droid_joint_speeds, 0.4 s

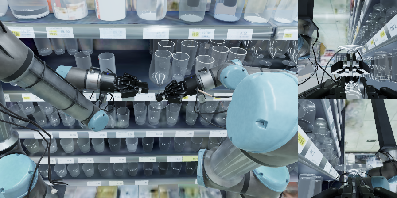R joints 77 -113 136 -89 -28 -117, 310 -66 47, 0 90 -43, -100 0 0, 9. L joints 45 -79 138 -225 -135 10, 309 -9 96, 0 -98 -17, 100 0 0, 31. Camera -339 7 557, 78 -4 -62, -3 -100 2

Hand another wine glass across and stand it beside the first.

[0.00, 0.00, 0.00, 0.00, 0.00, 0.00, 1.00, -0.24, 0.16, -0.15, -0.06, 0.24, -0.07, 0.64]
